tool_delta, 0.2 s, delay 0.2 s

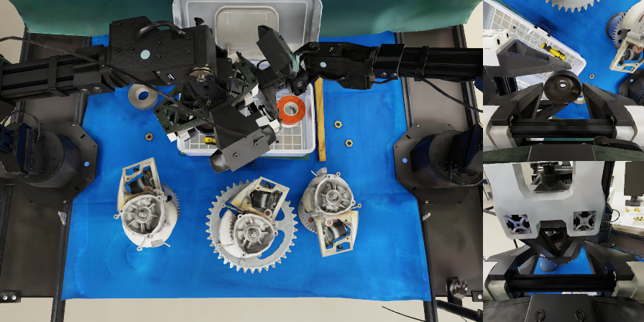R -52 529 188, -87 9 -49, -49 1 87, 63. L -55 516 182, -5 100 -1, -85 -4 -52, 54. Camera 784, 0 98 21, 100 0 0

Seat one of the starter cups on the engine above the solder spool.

R502500503501501499449 L501505488503502501459
